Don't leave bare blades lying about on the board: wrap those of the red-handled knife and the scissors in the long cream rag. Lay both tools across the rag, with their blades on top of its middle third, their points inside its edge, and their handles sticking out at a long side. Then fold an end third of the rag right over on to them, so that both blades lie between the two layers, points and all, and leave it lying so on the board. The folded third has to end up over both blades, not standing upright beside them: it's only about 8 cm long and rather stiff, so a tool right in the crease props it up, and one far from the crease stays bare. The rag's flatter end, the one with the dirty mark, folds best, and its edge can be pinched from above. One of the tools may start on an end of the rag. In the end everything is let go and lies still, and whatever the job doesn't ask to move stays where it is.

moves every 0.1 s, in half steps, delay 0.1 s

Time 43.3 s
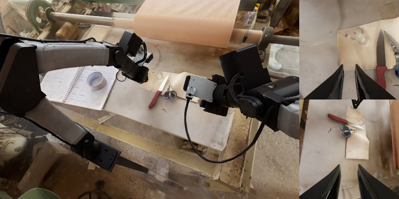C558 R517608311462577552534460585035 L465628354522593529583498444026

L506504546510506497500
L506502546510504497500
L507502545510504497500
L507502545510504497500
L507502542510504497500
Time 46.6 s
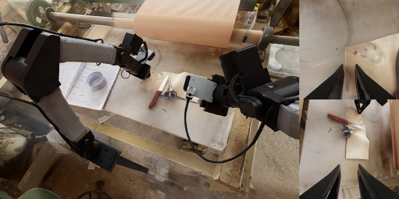C558 R517608311462577552534460585035 L466635365525590535581500442026

L490512486
L494508491
hold
hold
L500500497499502502495
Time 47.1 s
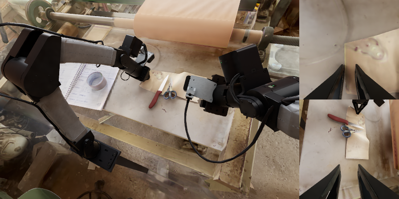C558 R517608311462577552534460585035 L465637363524591534581500442026

L500500497499502502495
L498500499499502502492
L498500499499500502492
L498500499499500502492
L498500499499500502494
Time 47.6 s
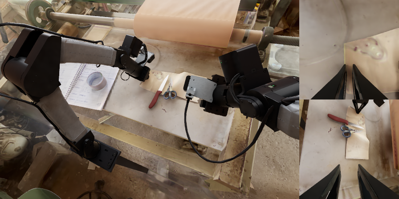C558 R517608311462577552534460585035 L465637363525591534581500441014

L498500499499500502495
L498500499499500502495
L498500499499500502495
L498500499500500500495
L500498500500500500495
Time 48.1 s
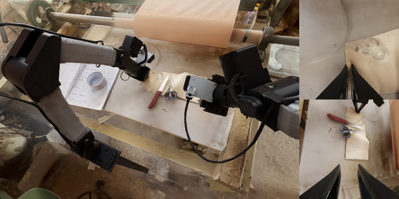C558 R517608311462577552534460585035 L465637363524591533581500441009

L500500500500500500506
hold
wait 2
L503480500492500504500
L504460498487500508500
L511444498480498510500
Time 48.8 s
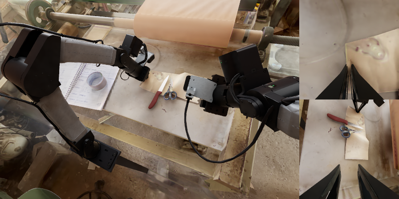C558 R517608311462577552534460585035 L465636363523592531581500441009

L518442496479496512500
L523450485476492513500
L526460474473488513500
L530466468475484514500
L533468467475482514500
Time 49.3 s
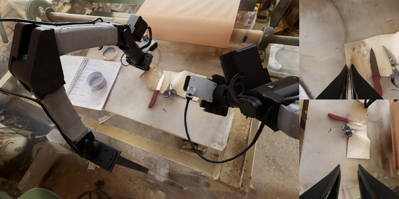C558 R517608311462577552534460585035 L470623364517596521582498443009

L534474466478478514500
L537478465481474513500
L538486464483472513500
L541490463486470512500
L543496464492468511500
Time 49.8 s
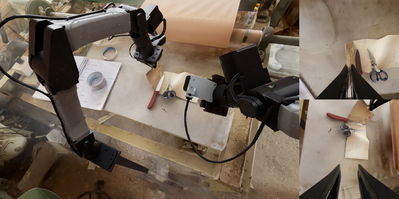C558 R517608311462577552534460585035 L479618360510599512588497452009

L545502468496466509500
L547510469500466507500
L546514474504464505500
L545522478507464505500
L546528481510466503500
